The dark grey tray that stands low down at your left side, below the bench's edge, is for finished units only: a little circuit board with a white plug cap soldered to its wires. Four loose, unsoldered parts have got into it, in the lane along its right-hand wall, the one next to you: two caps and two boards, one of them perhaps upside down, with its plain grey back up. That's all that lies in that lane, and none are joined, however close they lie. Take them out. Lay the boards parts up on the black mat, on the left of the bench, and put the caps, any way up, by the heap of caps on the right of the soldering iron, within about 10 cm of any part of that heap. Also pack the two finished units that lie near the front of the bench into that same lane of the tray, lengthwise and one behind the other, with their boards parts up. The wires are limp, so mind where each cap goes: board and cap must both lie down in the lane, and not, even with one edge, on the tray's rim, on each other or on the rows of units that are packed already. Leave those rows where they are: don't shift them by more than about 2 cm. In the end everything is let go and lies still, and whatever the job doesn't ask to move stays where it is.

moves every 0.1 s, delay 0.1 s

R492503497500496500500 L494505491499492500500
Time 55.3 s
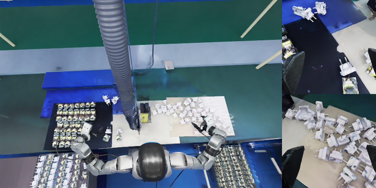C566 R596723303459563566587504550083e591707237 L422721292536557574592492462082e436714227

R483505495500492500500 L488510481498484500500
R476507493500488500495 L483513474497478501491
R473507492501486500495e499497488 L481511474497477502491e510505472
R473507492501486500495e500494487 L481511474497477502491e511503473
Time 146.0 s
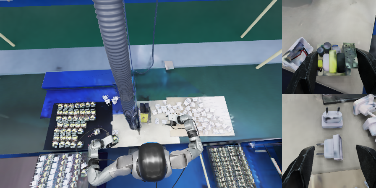C566 R549753307434574509513499599055e586712257 L454751272573559534544498410047e436707218

R501483499501501501515e508487498 L499496502
R501484498501501501515e508486497 L499497501
R500485496500500501509 L499498501
R498488496
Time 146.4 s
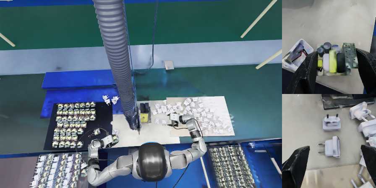C566 R549748306433574509513499599069e588708256 L454750273573559535544498410047e436707218

R500490498
R501489499
R501489499
R501489499 Le498495502
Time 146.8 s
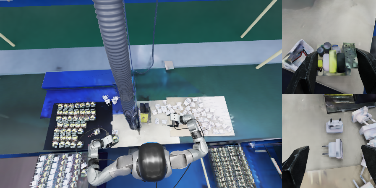C566 R549745305433574509512500599069e589706255 L454750273573559535544498410047e436707218

R501491500 Le498495502
R501494501e503492499
R501496501e503493500
hold
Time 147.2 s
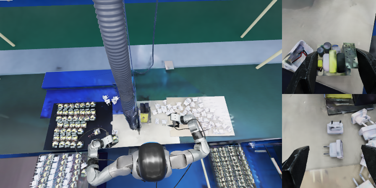C566 R550743304433574509513500599069e590704255 L454750273573559534544498410047e435706219

R499499502
R500499502
R501499502
R501499502
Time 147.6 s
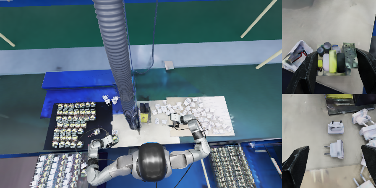C566 R550743304433574509513500599069e590703255 L454750273573559534544498410047e435706219

R501499502
R501499502
hold
hold
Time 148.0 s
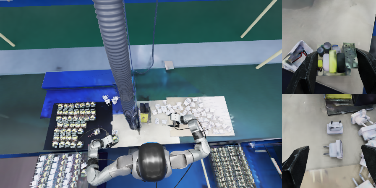C566 R550743305433573509513499599069e590703255 L454750273573559534544498410047e435705217

hold
L493491498500492500490
L486482497500485500490
L481474500501479500490
L479470505503478501490
L478472504503478501490
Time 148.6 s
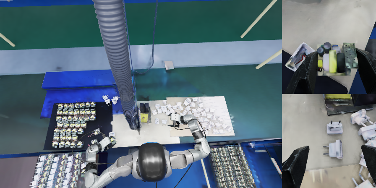C566 R550743305433573509513499599069e590703255 L447743270562560550565496424047e437698211

L477475503503477501490
L476479501503477501490
L475482498502477501490
L474486496501478501490
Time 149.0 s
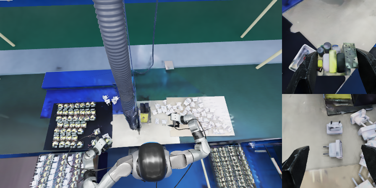C566 R550743305433573509513499599069e590703255 L440738268548560564581497441047e440693204

L474490493501477501490
L473493491500477501490
L472495490500477501490
L472496490499477501490
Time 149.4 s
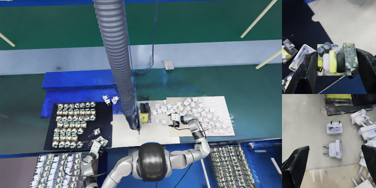C566 R550743305433573509513499599069e590703255 L432735265529560574594497465047e445690199

L472497489499477501490
L472497487499477501490e514500488
L472497486499476501490e514501488
L472498483498476501490
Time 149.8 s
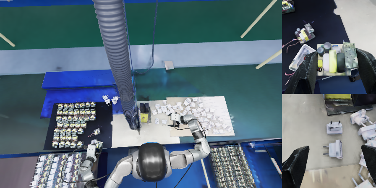C566 R550743305433573509513499599069e590703255 L423735261508561579600497492047e449689196

L474499483498477501490
L473500480499477501490
L474501478499476501490
L475502475499476501490
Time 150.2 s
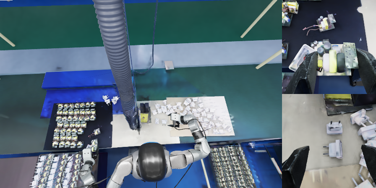C566 R550743305433573509513499599069e590703255 L414735254484562577597497523047e454690193

L476503473498476501490
L477504470498477501490
L478505468498477501490
L479507464498477502490
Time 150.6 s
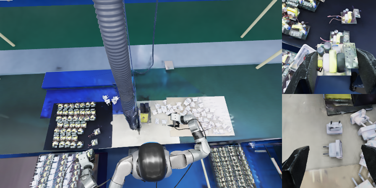C566 R550743305433573509513499599069e590703255 L409737247467562571589497545047e457690190

L480509461498476501490
L482511458499476501490
L484512458499477501490
L489508469499484501490
